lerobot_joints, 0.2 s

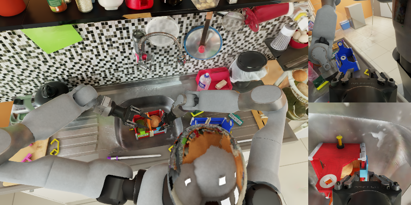R joints -148 -78 84 89 -117 14 37, 396 111 73, -19 46 -87, -93 -38 0, 19. L joints 58 28 -7 -120 -72 -26 59, 289 154 341, -2 -87 -49, -95 17 -26, 39. Camera -108 80 1127, 54 7 -84, 12 -99 0
{"right_j1.pos": -147.5, "right_j2.pos": -77.7, "right_j3.pos": 83.7, "right_j4.pos": 88.8, "right_j5.pos": -117.4, "right_j6.pos": 13.7, "right_j7.pos": 36.6, "right_grip.pos": 19, "left_j1.pos": 58.5, "left_j2.pos": 28.4, "left_j3.pos": -6.8, "left_j4.pos": -120.1, "left_j5.pos": -71.9, "left_j6.pos": -25.7, "left_j7.pos": 59.4, "left_grip.pos": 38}

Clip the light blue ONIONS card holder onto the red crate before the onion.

{"right_j1.pos": -147.6, "right_j2.pos": -77.6, "right_j3.pos": 83.7, "right_j4.pos": 88.8, "right_j5.pos": -117.5, "right_j6.pos": 13.7, "right_j7.pos": 36.6, "right_grip.pos": 10, "left_j1.pos": 58.5, "left_j2.pos": 28.4, "left_j3.pos": -6.8, "left_j4.pos": -120.1, "left_j5.pos": -71.9, "left_j6.pos": -25.7, "left_j7.pos": 59.4, "left_grip.pos": 38}
